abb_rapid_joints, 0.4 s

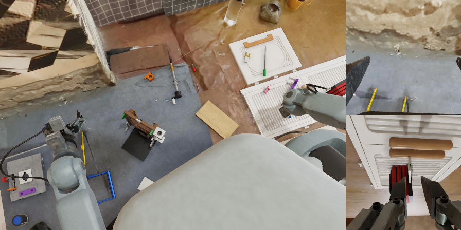R joints -89 26 4 78 -50 -37 -45, 126 -732 102, -3 -71 -71, 100 -5 1, 21. L joints 69 -74 -25 -102 -13 37 0, 551 220 253, 82 -10 -56, -14 -99 -3, 101. Camera 98 18 1202, 25 -15 -96, -52 -85 0
T_ROB_R: MoveAbsJ [-88.9,25.9,4.2,78.4,-50.0,-36.9,-45.3], vmax, fine, tool0;
T_ROB_R: g_MoveTo 20.7;
T_ROB_L: MoveAbsJ [69.5,-73.9,-24.6,-101.9,-13.1,36.6,-0.1], vmax, fine, tool0;
T_ROB_L: g_MoveTo 101.4;

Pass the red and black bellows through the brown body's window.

T_ROB_R: MoveAbsJ [-86.1,28.6,3.5,72.0,-51.5,-33.2,-42.9], vmax, fine, tool0;
T_ROB_R: g_MoveTo 20.2;
